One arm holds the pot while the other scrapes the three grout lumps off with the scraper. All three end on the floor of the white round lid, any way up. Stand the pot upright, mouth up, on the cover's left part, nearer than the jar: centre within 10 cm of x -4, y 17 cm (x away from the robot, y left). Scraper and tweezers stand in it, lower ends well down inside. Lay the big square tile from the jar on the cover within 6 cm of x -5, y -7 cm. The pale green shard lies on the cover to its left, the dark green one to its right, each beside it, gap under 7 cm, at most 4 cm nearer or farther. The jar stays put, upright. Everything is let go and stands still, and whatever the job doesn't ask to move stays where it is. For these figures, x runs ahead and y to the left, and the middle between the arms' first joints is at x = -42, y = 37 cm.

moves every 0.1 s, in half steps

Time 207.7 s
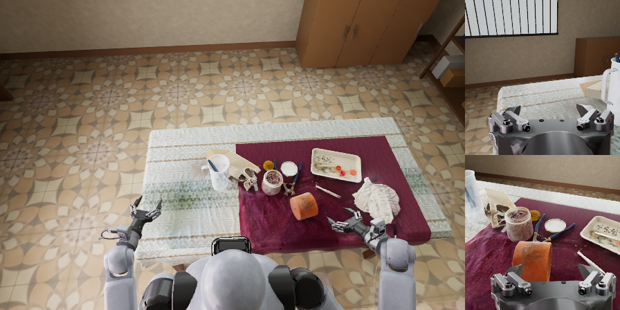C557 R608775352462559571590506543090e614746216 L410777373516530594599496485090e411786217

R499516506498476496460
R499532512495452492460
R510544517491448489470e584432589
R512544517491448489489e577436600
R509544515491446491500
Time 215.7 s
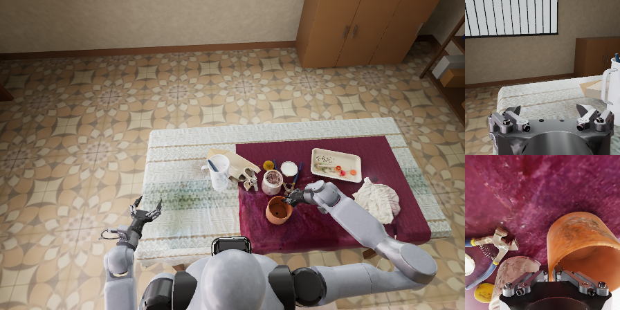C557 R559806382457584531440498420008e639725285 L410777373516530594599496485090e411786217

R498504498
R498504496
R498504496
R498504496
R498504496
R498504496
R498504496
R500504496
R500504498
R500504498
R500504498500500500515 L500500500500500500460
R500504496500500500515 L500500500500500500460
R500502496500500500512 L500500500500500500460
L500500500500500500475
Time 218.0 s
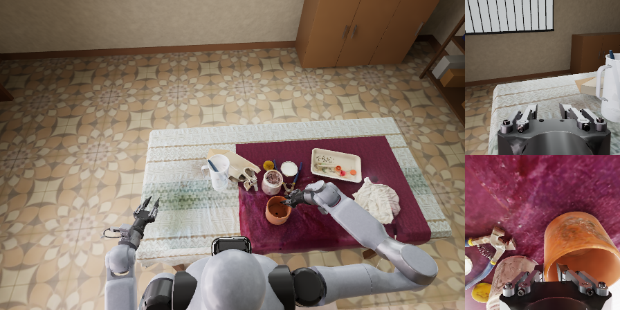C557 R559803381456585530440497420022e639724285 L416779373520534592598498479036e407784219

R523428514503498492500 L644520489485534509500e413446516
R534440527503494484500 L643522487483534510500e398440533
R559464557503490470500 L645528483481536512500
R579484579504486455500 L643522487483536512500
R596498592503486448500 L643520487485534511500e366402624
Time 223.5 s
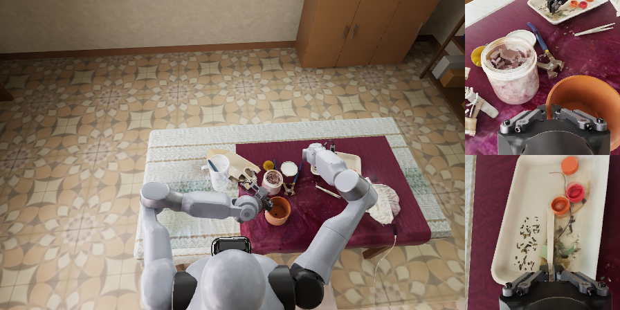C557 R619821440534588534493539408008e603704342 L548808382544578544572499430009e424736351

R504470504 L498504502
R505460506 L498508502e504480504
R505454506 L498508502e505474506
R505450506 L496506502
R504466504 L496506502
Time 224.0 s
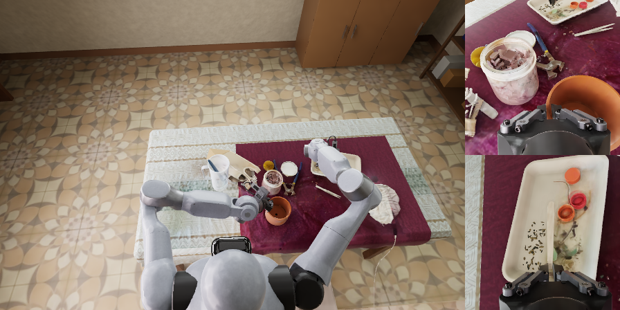C557 R618812440534588534493539408008e604700340 L548808382544578544572499430009e425733351

R504484504e496486498 L496506502
R504494502e494492501 L496506502
R503492506 L496506502
R503492506 L496506502
R503492506 L496506500
R503492506 L496506500
R503492506 L496506500
R503492506 L496504500
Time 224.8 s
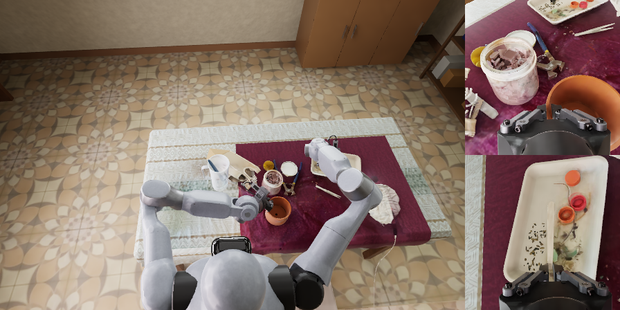C557 R619811439534588534493539408008e604698339 L548809382544578544572499430009e425733351

R503494506 L496504500
R502496504 L496506500
L496506500
L496504500
L496504500
R474484452496518520493 L496506500
R447472404490538543493 L496506500
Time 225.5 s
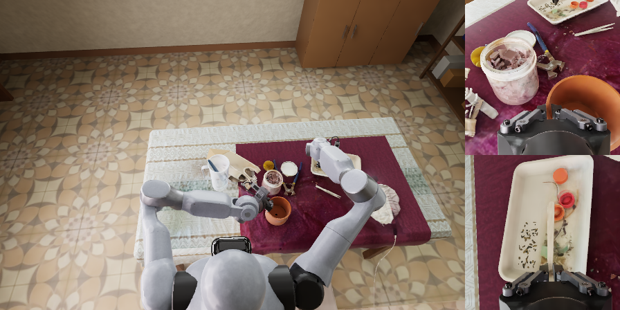C557 R616809433528591529481535408008e607696335 L548809382544578544572499430009e425733351

R436462389488544551493 L496504500
R432464387488542551493 L496504500
R432466387488542551493e559480413 L496506500
R432466387487544553493e556486409 L496506500e502484502
R440468389486542551493 L500506498e504484504
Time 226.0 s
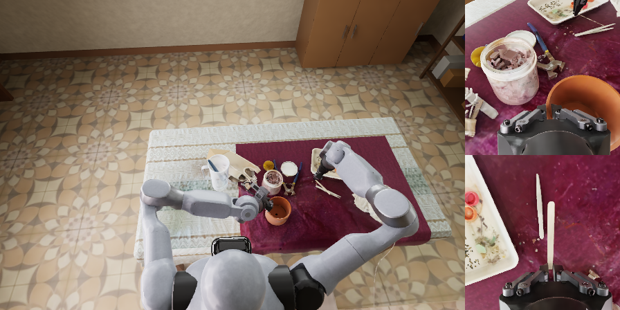C557 R601800405491599514436505424008e623693314 L548809382544578545572499431009e425732351

R445474394487540553493 L501508494
R441480401485538556493e552532405 L501508492
R444482411485538556493e542538408 L499510490
R454488416483536556493 L499512490
R453494420483536560493 L499514488
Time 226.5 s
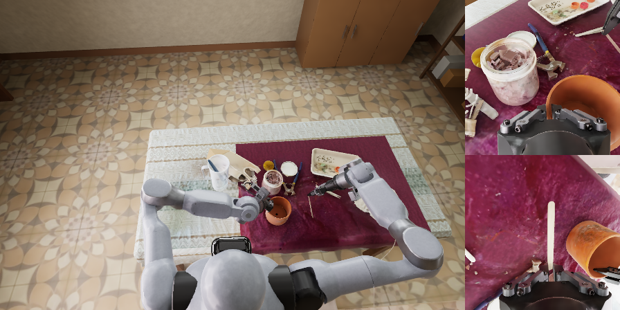C557 R589795382447584512423458452008e636704290 L548809382544578546572500431009e426731352

R454498432483534562493e522544426 L499514488
R458502437483532562493e504498455 L499514488
R465508441481532562493 L499514488
R473516440479532560493 L499514488
R473516442481532562493 L499514488
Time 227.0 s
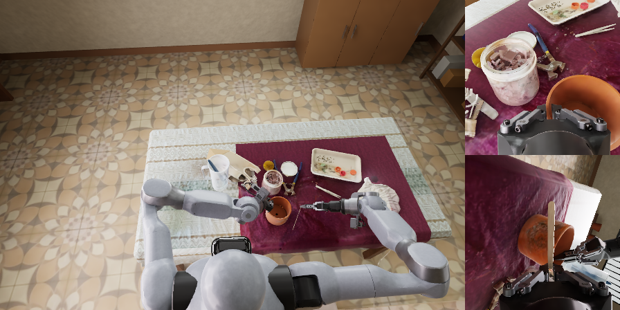C557 R579795368414545523451415481008e638708280 L548809382544577546572500431009e426731352

R473516442481530562493e503518512 L499514488
R467526463484522546493e507542507 L499514488
R463536485488514529493 L499514488
R474516500495506514493 L499514488
R492506501 L499514488
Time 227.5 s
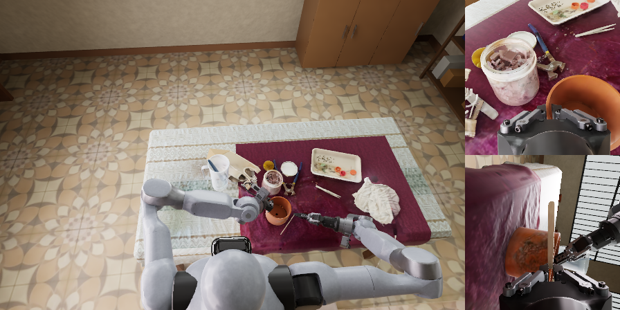C557 R573801362408521533476403495008e639716280 L548809382544577546572500431009e426731352

L499514488
L499514488
L499514488
L499514488
L499514488
L499514488
L499514488
L499514488
L499514488
L499514488
L499514488
R492502501502512500493 L499514488
R486506503502522502493 L499514488
R481512494500518502493 L499514488
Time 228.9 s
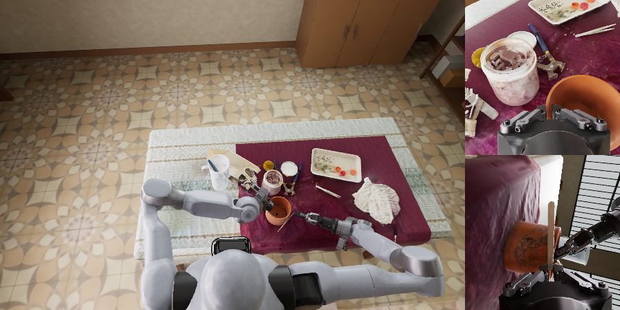C557 R571801363412519543476403495008e639713281 L548809382544577546572500431009e426731352

R486510497500516502493 L499514488
R494512499500512502493 L499514488
R496518496500510504493 L499514488
R496518498500510504493 L499514488
R496518498498510504493 L501514486
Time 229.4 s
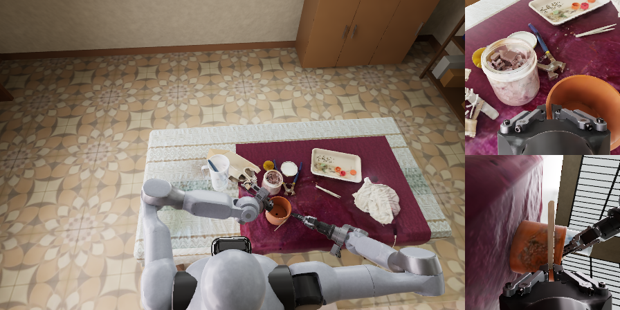C557 R570804363416517552478402497008e639714281 L548809382544577546573500431009e426731352

R498518498498510504493 L501514486
R498524498498510502493 L501514486
R498528496498510500493 L501514486
R500534496496510500493 L503514484
R499538494494510501493 L503514484
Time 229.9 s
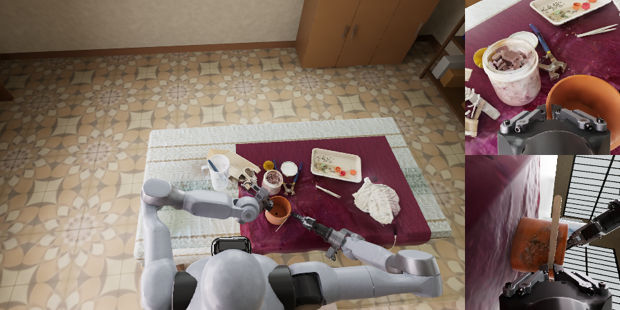C557 R570807364420513559483402498009e639718280 L548809383543577546573501431009e426731352

R501544490494510499493 L503514484
R501530494498510500493 L503514484
R501536494496510500493 L503514484
R501540494492510497493 L503514484
R501546492489510493492 L502514482
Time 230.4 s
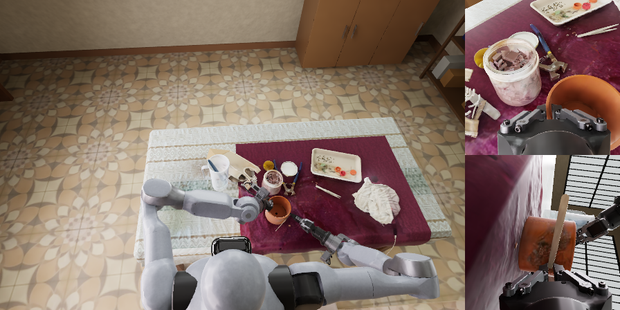C557 R570810365425510565485401499009e640722279 L548808383543577547573501432009e426731352

R501542490489506493492 L502514482
R501536488492502495492 L502514482
R510520479 L502514482
R521518468494500497492 L502514482
R518518474494500497492 L502514482
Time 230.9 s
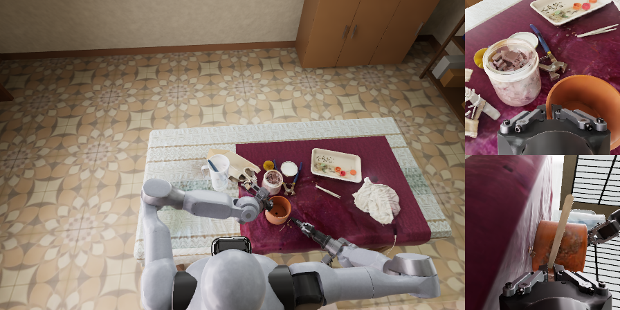C557 R572815361427516566483402504010e639721280 L548808383543577547573501431009e426731352

R507504493 L502514482
L502514482
L502514482
L502514482
L502514482
L502514482
L502514482
L502514482
L502514482
L502514482
L502514482
L502514482
R505480494500500496492 L502514482
R513460489499502492492 L502514482
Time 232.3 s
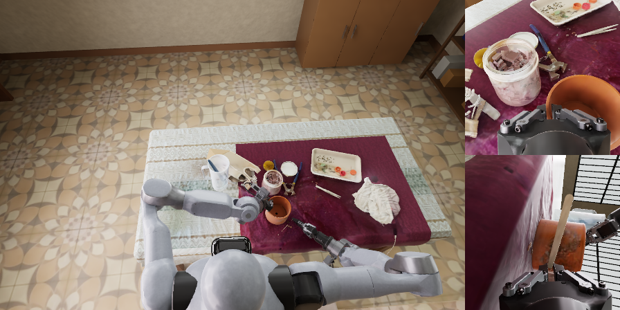C557 R574812360428517567480402504010e638715281 L548809383543577547573501431009e426731352

R509442487498502478492 L501504488
R501436486497504466492 L501494492
R495430486497504460492 L492490497
R493430487495504460492 L483484508
R493428489495504462492 L465486513
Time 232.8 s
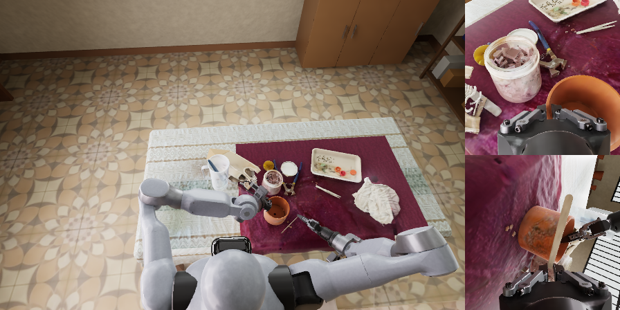C557 R576796358441541569450414508010e625680288 L545808382543579544572500430009e424730351

R493428489497504460492e385354512 L455488514
R491456491498502476492e425416511 L457494512
R489486493 L465496509
L480504504e481484494
L492512503e496486498
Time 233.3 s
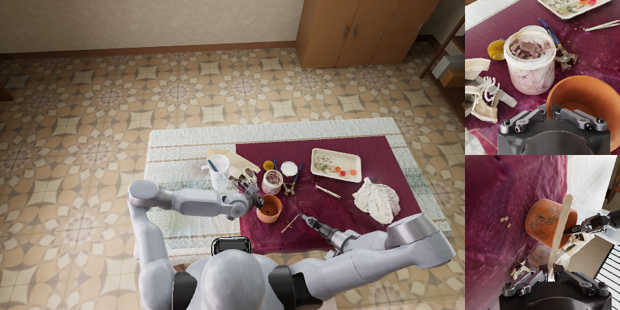C557 R575788357448549570439421510009e612664289 L537808385544578544572499431009e416728348

L496510502
L498506500
L498504498
L498504498
L498504498
L498504498
L498504498
L498504498
L498504498
L498504498
L498504498
L498504498
L498504498
R488478505517488486492 L498504498500500500527
R479456512536476471492 L498504498500500500527
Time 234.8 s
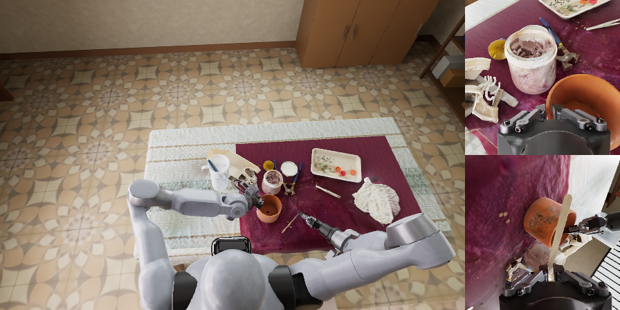C557 R574785358447547571433426500009e611663289 L537809385543578545572500431021e416727348

R473446514541472466492 L500502498500500500523
R473448514539472466492 L502498500500500498506
R469450517537472467492e489484467 L489474487
R466452519537472467492e495488460 L473450472e469460487
R456454528538476471492 L465434469e456452478
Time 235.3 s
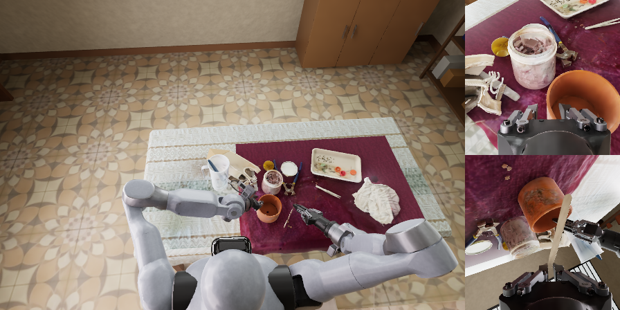C557 R566773362443540572419457459009e608659284 L533805381543579544572499431035e411723346

R448464531532478475492 L461438467504502496500
R431470536528478479492e531524465 L449450464507504493500
R423474543526480480492e533528487 L439456463509504489500
R417484543523484484492 L428468460509506487500
R415494544521486486492 L420474461511506487500
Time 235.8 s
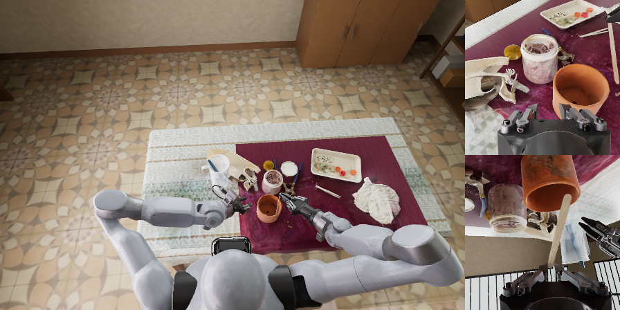C557 R549768372439535571421486440009e614664282 L517794374550572548570499428035e391720331

R425512535515486491492e553562534 L414478459511506485500
R438524527511488493492e568584522 L416480459511506485500
R462540525508496495492 L414480459511506485500
R473556518504498498492 L416480459511506485500
R485570511e565620512 L448488476505502492500
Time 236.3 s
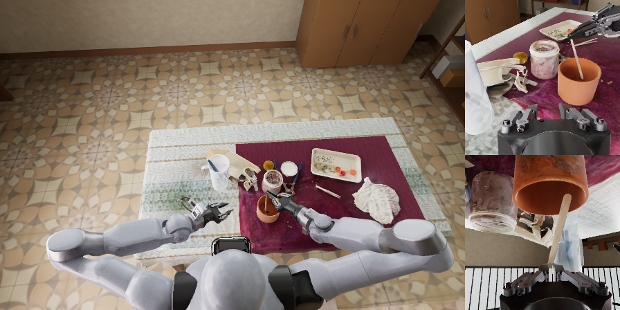C557 R537778378436534569425496434009e626683291 L496790365561560552565498424035e367722299

R493574511e567638490 L483496491e487512465
R497566512 L502494498e497508494
R497560508 L502494500
R501544506 L502494500
R502530504 L502494500
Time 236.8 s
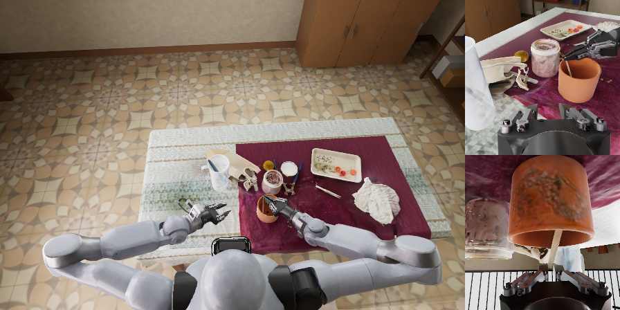C557 R535792380436534570425495434009e637709288 L495790365561560552565498424035e366723295

R502516502e509538483 L502494500
R502506500e505518490 L502494500
L502494500
L502494500
L502496500
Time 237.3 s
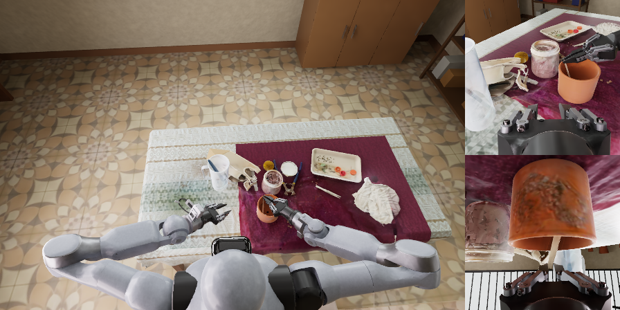C557 R536793380437533570425495434009e638713286 L495789365562559552565498424035e366723295

hold
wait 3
R500500500500500500522
R500500500500500500522
R500500500500500500518
R500500500500500500505
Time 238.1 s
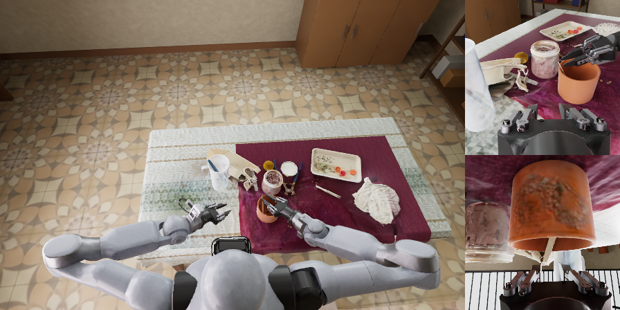C557 R536793380437533570425495434029e637711286 L495789365562559552565498424035e366723295

hold
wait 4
R517482482
R533462465
R553464463495498492500
R565472468489496487500e448372474
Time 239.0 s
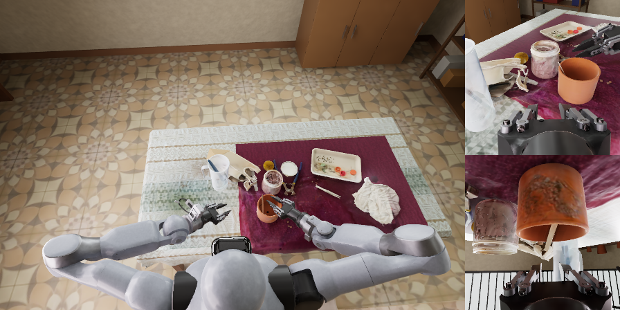C557 R543787374436536568426495433029e629688291 L495789365562559552565498424035e366723295

R591484490482494473500e438378457
R613494506475494464500
R629504527470492456500
R630514537466490451500e432428522
R617522554465488449500
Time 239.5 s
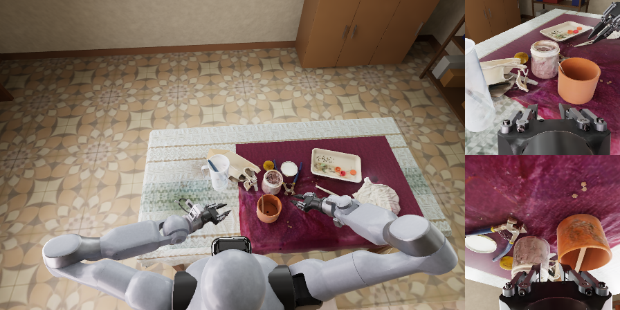C557 R571789377451574547431500428029e612664290 L495789365562559552565498424035e366723295

R606528563465488449500
R596536566464488451500
R592538568464488451500
R588542571466488451500
R588542571466488453500
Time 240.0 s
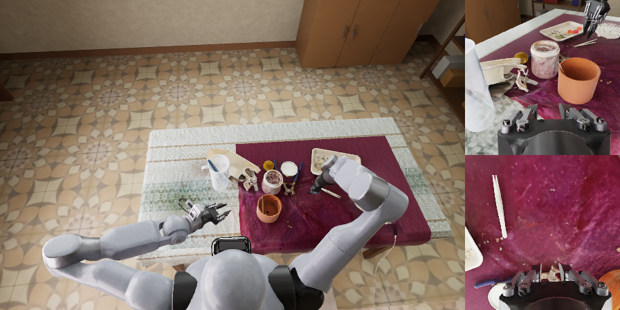C557 R595799392487598512440502420029e594664319 L495789365562559552565498424035e366723295

R582544565475490466500
R580546563484494477500
R577548556493498489500
R571546556
R541528533
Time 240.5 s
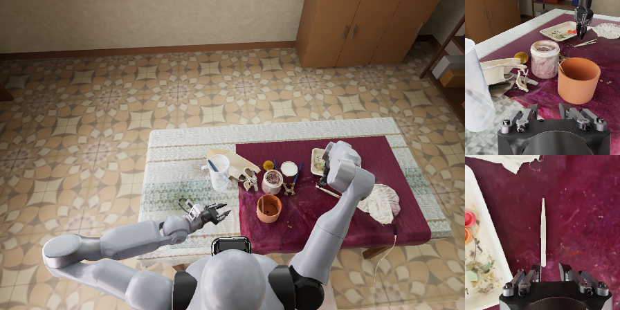C557 R613810405500600502443502418029e588679339 L495789365562559552565498424035e366723295

R513510513
R497498506
R496500502
R496502500
R496502500
R496502500
R496502500
R496502500
R496500500
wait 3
R500526504
R501550506500502500500
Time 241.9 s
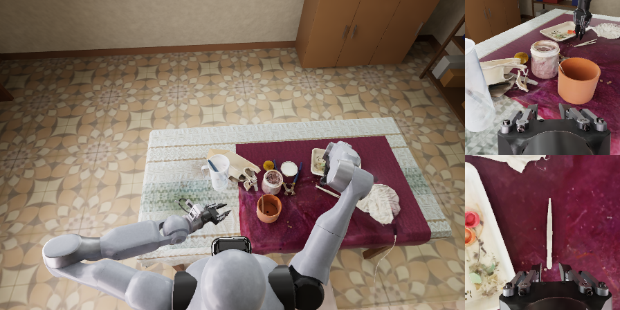C557 R613814406501600502443502418029e589682340 L495789365562559552565498424035e366723295

R500552502
R502534500
R502522502
R502522500
R502514502
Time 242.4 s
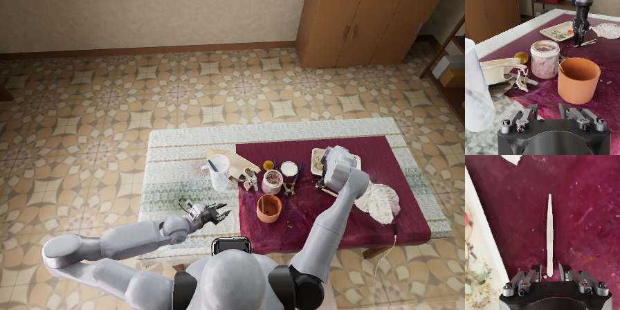C557 R613821407501600502443502418029e589687343 L495789365562559552565498424035e366723295

R502506500
R500506496
R500506496
R500506496
R500504496
R500504496
R500506496
R500506496
R500504496
R500504496
R500506496
R500506496
R500504496500502500471
R500502496500502500471
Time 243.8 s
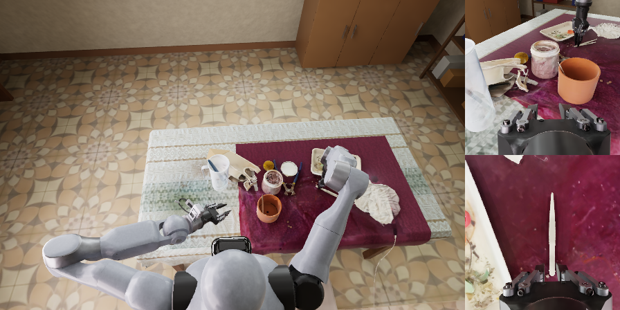C557 R614821407501600503443503418014e589687343 L495789365562559552565498424035e366723295

R499502494498502500481
R502500498498502500493
R502500498500502500493
R502500500500500500493
R502492498
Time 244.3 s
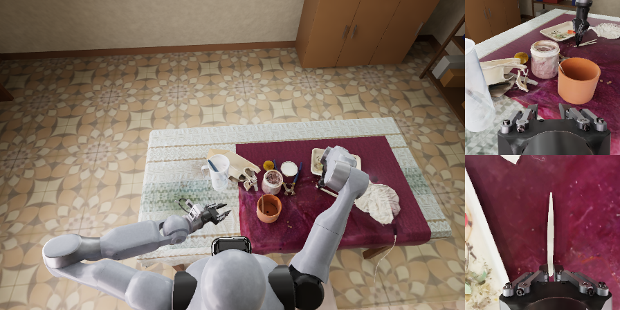C557 R613821407500600502442502418008e589687343 L495789365562559552565498424035e366723295

R502486500
R504474500
R504468498
R502460500
R502456500
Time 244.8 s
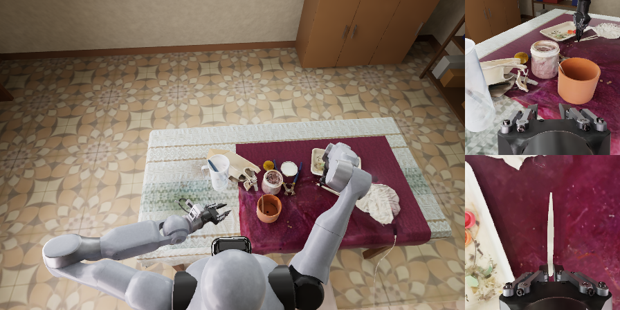C557 R613814407500600502442502418008e589683341 L495789365562559552565498424035e366723295

R504472500
R504490500
R504500496
R502500498
hold
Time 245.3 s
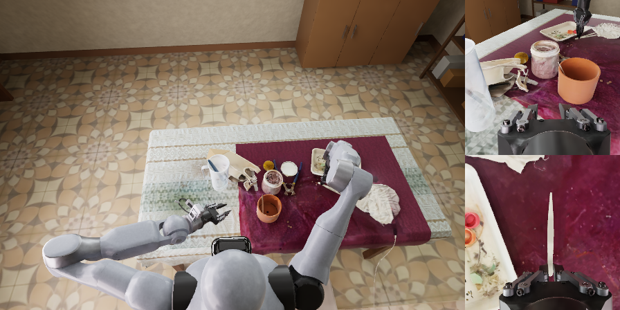C557 R613811407500600502442502418008e590681339 L495789365562559552565498424035e366723295

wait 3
R474472478506492524493
R448446458512482547493
R443434449517482557493
R437436447515482559493
R437434447515480557493
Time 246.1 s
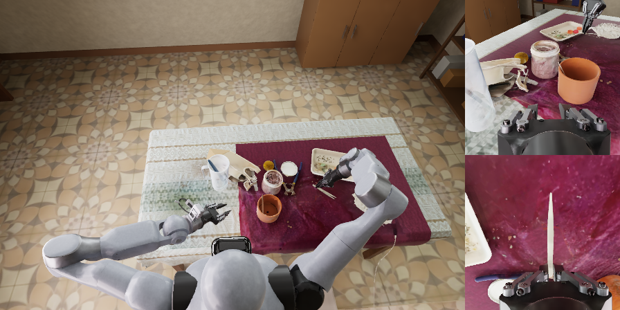C557 R601797395458590509458490410008e607678322 L495789365562559552565498424035e366723295

R440434451517480557493
R438432451517480557493
R438432453517480557493
R436430455517480557493
R438432457517482557493e569586438
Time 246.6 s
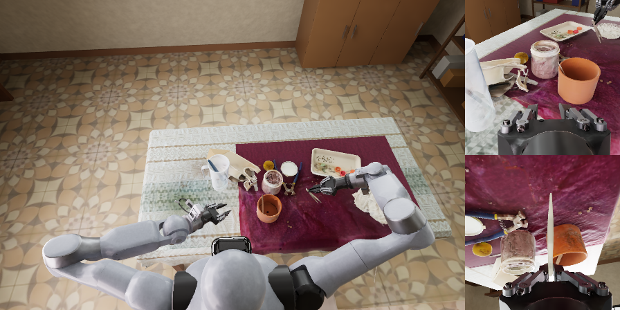C557 R586781381418556507483487402008e625689306 L495789365562559552565498424035e366723295

R434438462516484551493e559586443
R429442466514484547493
R415448469511486537493
R409462474508490527493e522548474
R398468481506492520493e518540476
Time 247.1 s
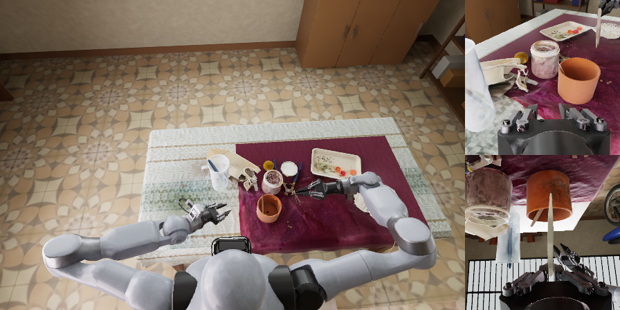C557 R567770373404526500498493400008e634703297 L495789365562559552565498424035e366723295

R392474485503496514493
R389482488503496508493
R391492489
R405508490e496504520
R421524489e498516520
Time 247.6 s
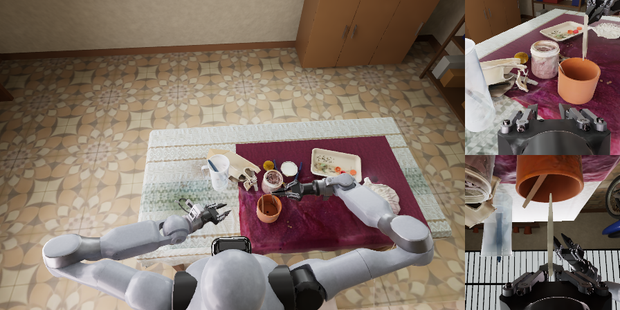C557 R541769372403522499500495400008e633704301 L495789365562559552565498424035e366723295

R447542495
R461556495
R478572496e493530537
R486578499e497542532
R492568503
